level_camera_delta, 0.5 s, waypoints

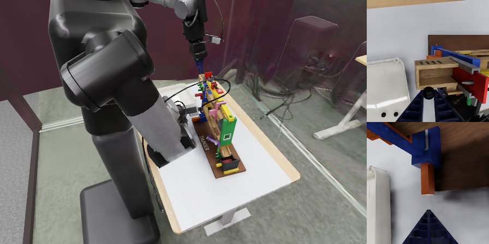R 16 784 759, 43 71 55, 23 51 -83, 0. L 80 556 863, 24 96 -14, 27 -21 -94, 16. Camera 821, 0 72 69, 100 0 0

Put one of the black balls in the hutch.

R500500500500500500500 L509500491500500500484
